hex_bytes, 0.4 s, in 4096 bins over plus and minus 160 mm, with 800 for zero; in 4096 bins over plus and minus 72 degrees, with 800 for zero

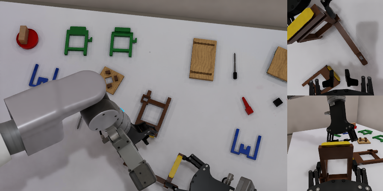R 77 916 138, -90 0 44, 44 0 90, 66. L -9 926 205, 31 95 -7, -83 23 -50, 23. Camera 993, 0 94 34, 100 0 0

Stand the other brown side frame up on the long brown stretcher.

800800800800800800A5F6856C087C7BF632ADCB01
